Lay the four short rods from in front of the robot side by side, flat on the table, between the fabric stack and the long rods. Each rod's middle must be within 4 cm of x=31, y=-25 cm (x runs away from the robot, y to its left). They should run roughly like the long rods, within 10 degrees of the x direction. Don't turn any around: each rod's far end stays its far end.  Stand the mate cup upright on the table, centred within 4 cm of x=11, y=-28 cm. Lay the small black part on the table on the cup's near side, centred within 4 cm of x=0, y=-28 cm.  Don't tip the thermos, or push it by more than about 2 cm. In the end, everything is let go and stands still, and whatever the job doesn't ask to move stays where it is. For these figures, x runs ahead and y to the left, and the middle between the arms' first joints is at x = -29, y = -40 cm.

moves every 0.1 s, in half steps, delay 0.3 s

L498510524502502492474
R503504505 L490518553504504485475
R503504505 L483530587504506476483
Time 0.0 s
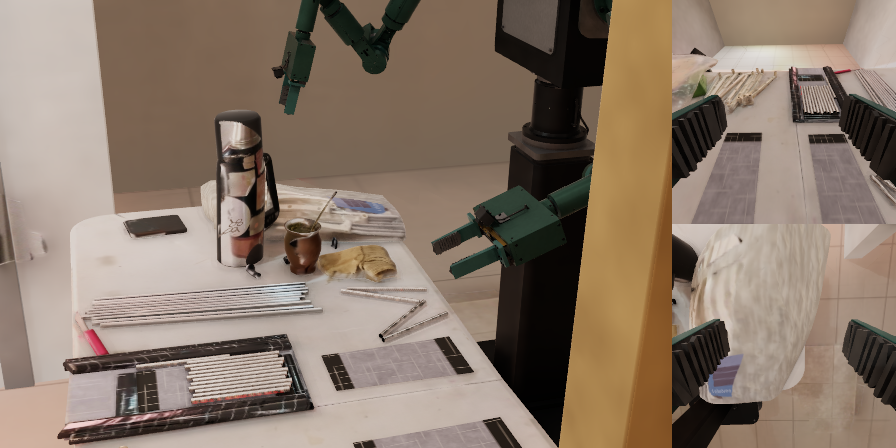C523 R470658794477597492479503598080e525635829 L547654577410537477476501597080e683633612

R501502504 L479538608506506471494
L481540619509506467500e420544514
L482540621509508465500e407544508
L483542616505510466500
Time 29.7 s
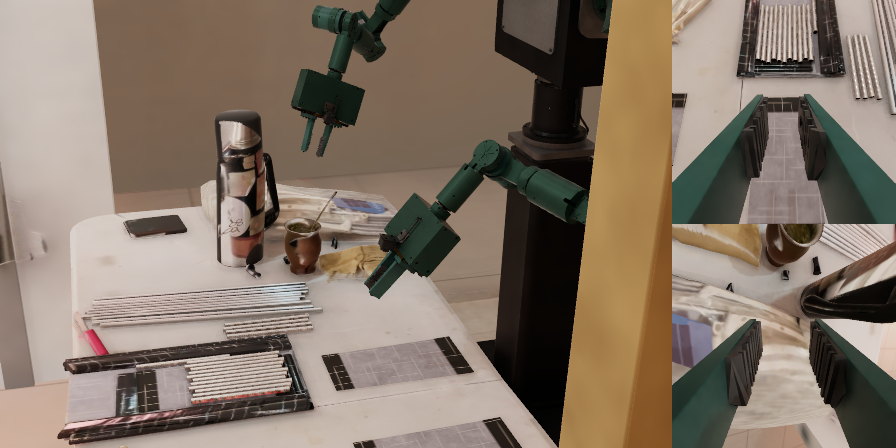C523 R488671744473588461418458461032e521629836 L522682601437575482474501597021e616637567

R500516444505456512500
R499516444505456512500
R499516444505456512500
R499516444505456512500 Le506506508
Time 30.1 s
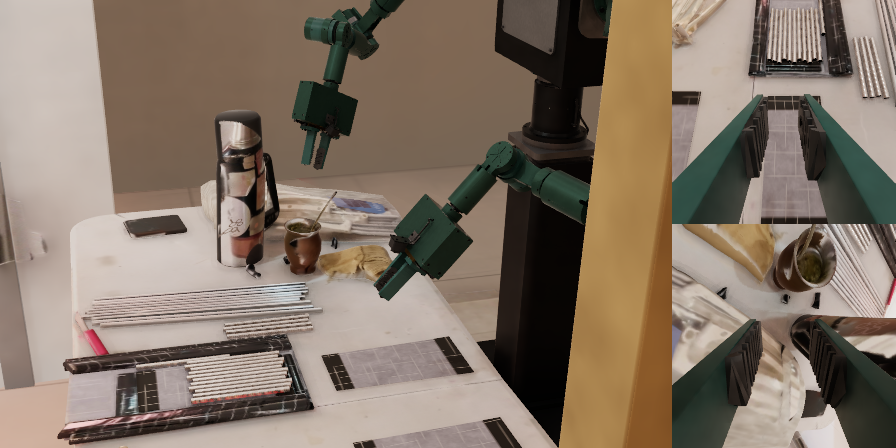C523 R488675734478588457437454437032e517627832 L523681600435574483474500597021e619636563

R497514448506460510500 Le506506508
R498512454504464509500
R498506475501480504500
R500502494
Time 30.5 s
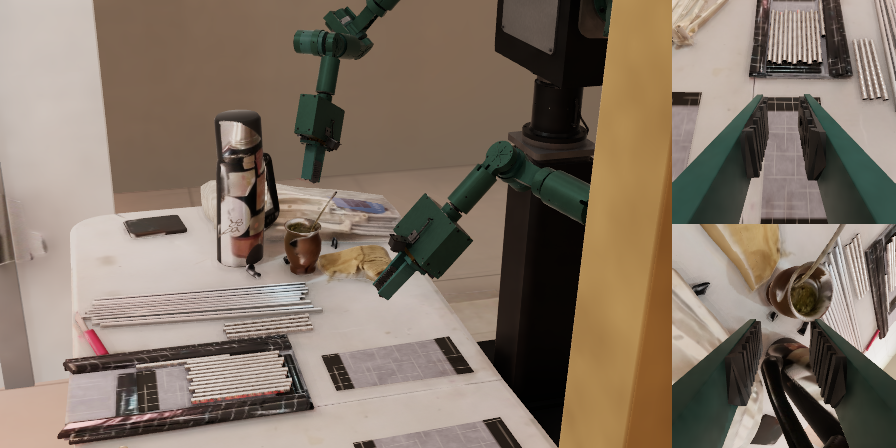C523 R487678723485588455466453419032e513625824 L523681600435574483474500596021e620637564

hold
hold
hold
R501522490
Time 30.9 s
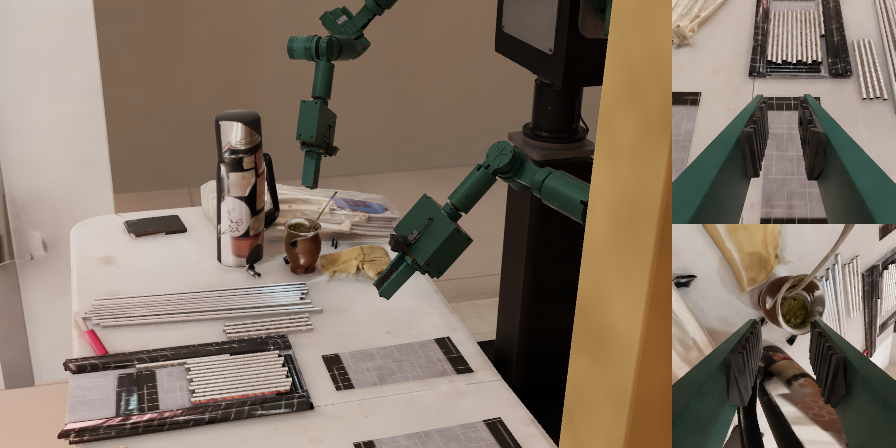C523 R487680718488588454478453415032e512624819 L523681600435574483474499596021e620637564

R500546484
R501554480
R499554479
R499540481
R500528485
R499524487
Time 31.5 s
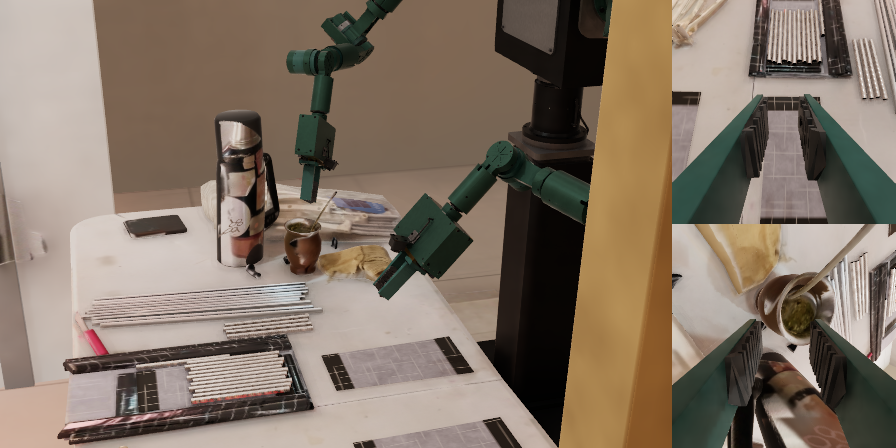C523 R486689714488588454478452415032e515627816 L523681600435574483474499596021e620637564

R499524487
R499524487
R497524487
R498514491
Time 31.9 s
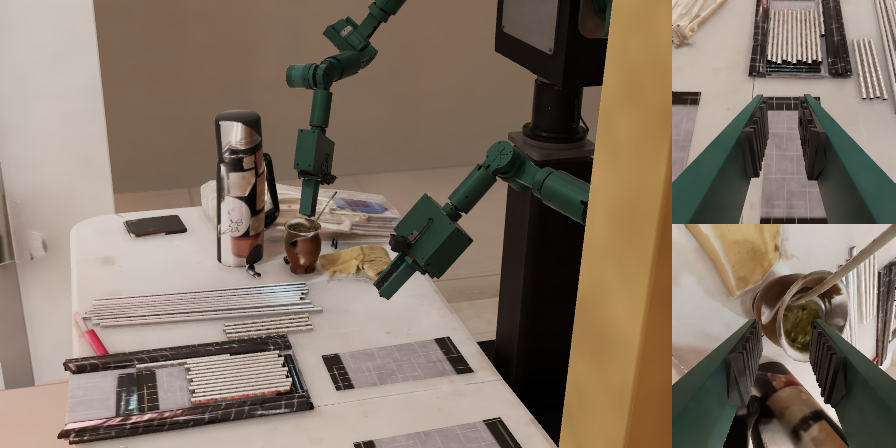C523 R486695711488588454477452415032e517628812 L523681600435574483474499596021e620637564

hold
hold
hold
hold
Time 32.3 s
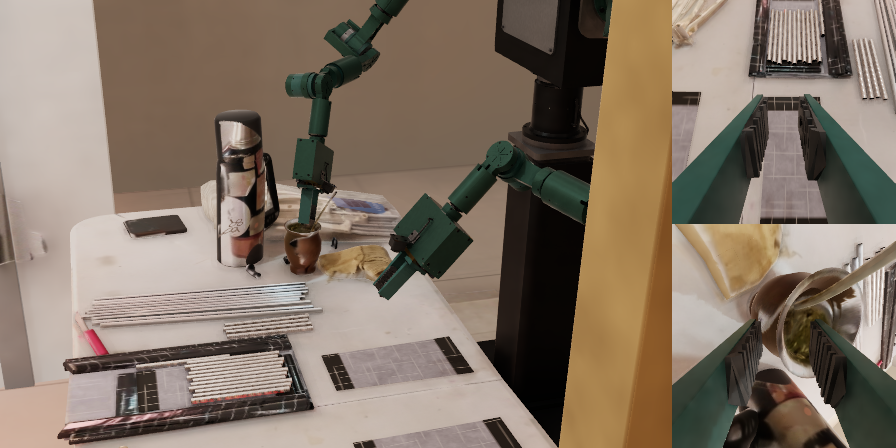C523 R486698710488588454477453415032e518629810 L523681600435574483474499596021e620637564

R500500500500500500468
R500500500500500500468
R500498500500500500477
R500500500500500500486
R500500500500500500486
